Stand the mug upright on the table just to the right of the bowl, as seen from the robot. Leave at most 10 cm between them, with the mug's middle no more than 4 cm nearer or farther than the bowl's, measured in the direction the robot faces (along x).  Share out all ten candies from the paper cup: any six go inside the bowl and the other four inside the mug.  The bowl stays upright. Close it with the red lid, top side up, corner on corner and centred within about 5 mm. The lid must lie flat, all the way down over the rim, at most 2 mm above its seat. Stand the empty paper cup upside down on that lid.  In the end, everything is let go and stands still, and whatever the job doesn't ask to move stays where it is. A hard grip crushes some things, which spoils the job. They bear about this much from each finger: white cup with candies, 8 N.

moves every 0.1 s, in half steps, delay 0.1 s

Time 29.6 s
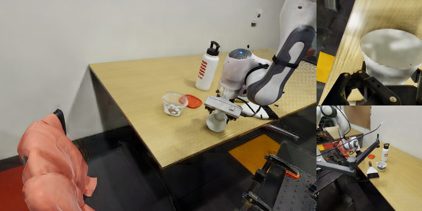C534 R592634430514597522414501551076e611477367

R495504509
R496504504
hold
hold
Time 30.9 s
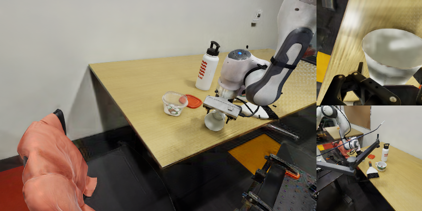C534 R591635431513596523414500551088e610478368

hold
hold
hold
R497484494
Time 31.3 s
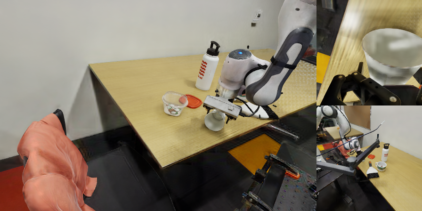C534 R591635431513597522414499551088e611478368

R497468490
R494440485
R494412479
R497398470
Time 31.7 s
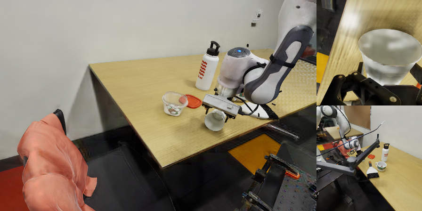C534 R589632432512597522414499551088e612475366

R502392464
R508418465
R513446468
R515472474
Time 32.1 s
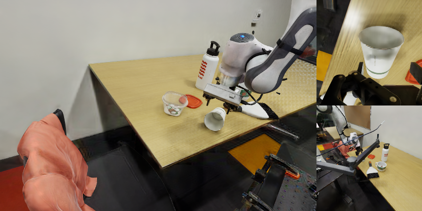C534 R587620430512597523414499551088e616468360

R514486478
R510492485
R503494494
R500494500
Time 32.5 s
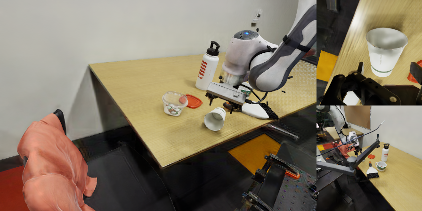C534 R589619427513597522414500551088e617465358

R498496502
R498498504
hold
hold
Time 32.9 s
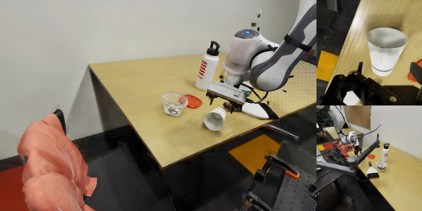C534 R589618427513597522414500551088e617465357

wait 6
R495478509500500500460
R490454515500500500460
R480416534498502502460
R473384549496504504460
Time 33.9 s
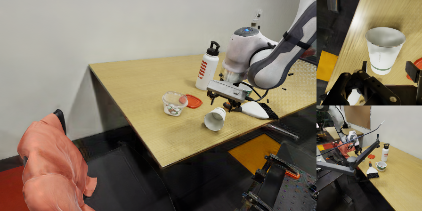C534 R588614428513597521414500552065e619463355

R462380576495506507463
R452388596493506507473
R440426615489508509483
R427462630487508509493
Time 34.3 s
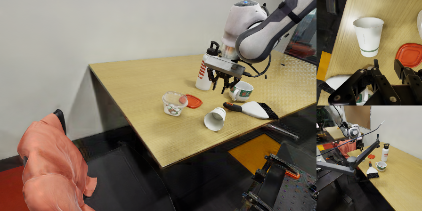C534 R581596439510598517416499555028e621461352

R421496643485510512500
R416522654483510512500
R414548658483512512500
R415566662483512512500
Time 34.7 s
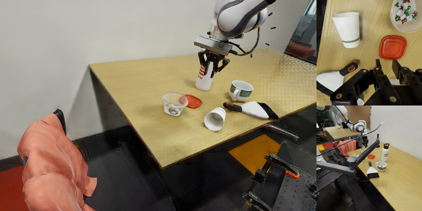C534 R570591457506599509419499559028e619469362

R423600649485512510500
R432628634487510509500
R447648608491508507500
R457654585494506505500
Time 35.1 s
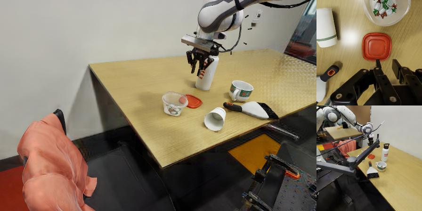C534 R562601471502600502422500562028e614486375

R469644566498506502500
R475630553
R484612542
R490602535
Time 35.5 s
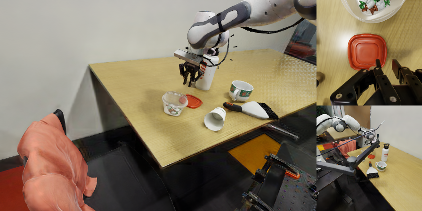C534 R557622478499600499423500564028e610507383

R495586529
R499574526
R501550524
R502532522
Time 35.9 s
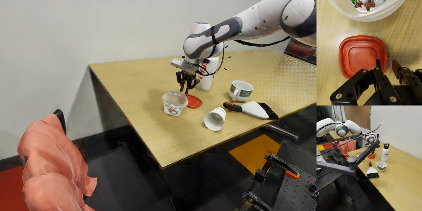C534 R556631479498600498423500564028e609516384

R504520522
R506514517
R506514515
R507516513
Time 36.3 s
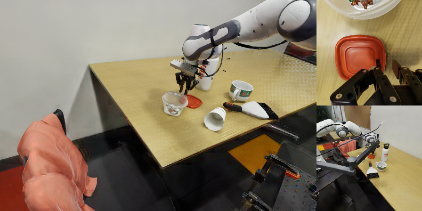C534 R556632481498600499423499564028e608519385

R505516510
R503514508
R500508504
R500502504
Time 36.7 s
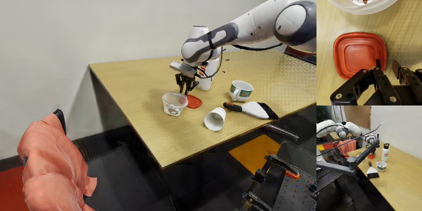C534 R557635482500600500423500564028e607520384

hold
hold
hold
hold
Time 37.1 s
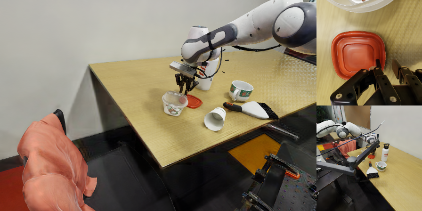C534 R557635482500600501423500564028e607521384

hold
hold
hold
hold
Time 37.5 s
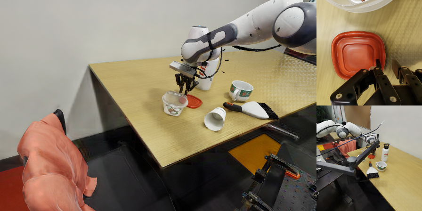C534 R557635482500600501423500564028e607521384

hold
R500508496498498500500
R497514494498496500500
R497520494
R498522496
R496522498
R496520502
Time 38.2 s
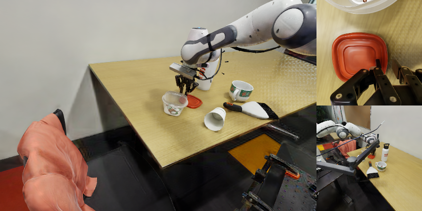C534 R557637481501600500423501564028e607522384

R495514507
R493510509
R495510507
R494510505
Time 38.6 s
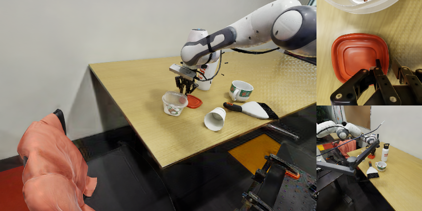C534 R557638481501600500424501564028e607523385

R494510505
R494510505
R494510505
R496510502
R498510498
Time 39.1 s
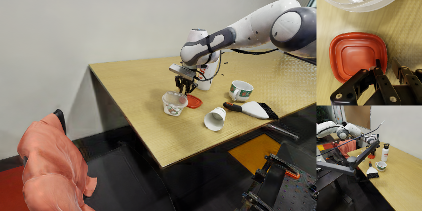C534 R556638482500600500423500563028e607524384

R500508496
R502508496
R501508494
R501508494
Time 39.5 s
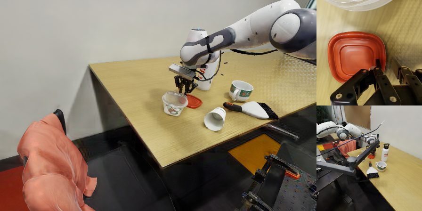C534 R556638482500600501422500563028e607525384

R501508494
R501508494498500500472
R501508494498500500472
R501508494498500500475
R500508496500500500485
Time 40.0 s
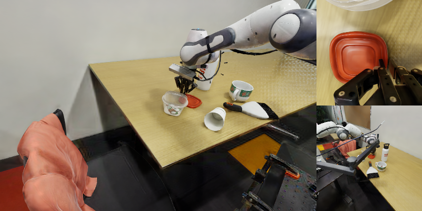C534 R556638482500600500422500563010e607525384

R500508496500500500490
R500508496500500500490
R500508496500500500490
R500508496
R500508496
R500508496
R500508496
R500508496
R500508496
R500508496
R500508496
R500508496
R500508496
R500508496
R500508496
R500508496
R500508496
R500508496
R500508496
R500508496
R499482494
R499456494
R497410492500496500490
R493364489500494500490
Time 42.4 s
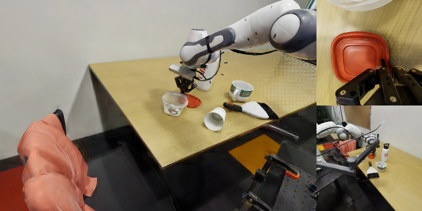C534 R556637482500600501422500563010e607523384

R492322483498490500490
R493300471496488498491
R478310444496478498490
R462330422496468498490
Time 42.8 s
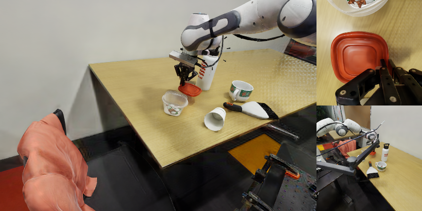C534 R552615484499600502418498558010e606512382

R437384394496456496491
R423426377495450494491
R423484377497454494491
R430524387499460492490
